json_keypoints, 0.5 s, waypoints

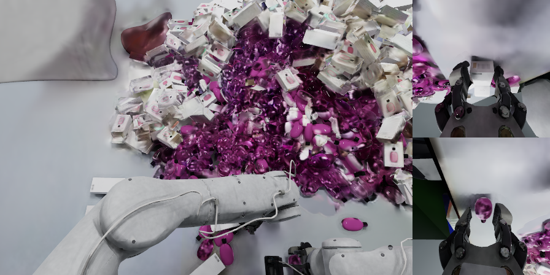R 172 -247 22, 0 5 -100, 100 1 0, 49. L 300 -86 25, -4 20 -98, -97 -25 -1, 51. Camera 196 16 805, 43 0 -90, 0 -100 0
{"right": {"points": [172.0, -253.2, 141.5, 137.6, -247.0, 21.6, 206.5, -246.4, 21.7]}, "left": {"points": [304.1, -110.4, 142.4, 265.3, -94.6, 24.5, 333.9, -77.2, 25.6]}}

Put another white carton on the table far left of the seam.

{"right": {"points": [177.7, -226.7, 201.5, 140.2, -227.4, 81.6, 213.5, -213.7, 81.7]}, "left": {"points": [291.0, -41.2, 204.5, 253.8, -25.8, 86.5, 319.8, -9.3, 87.5]}}
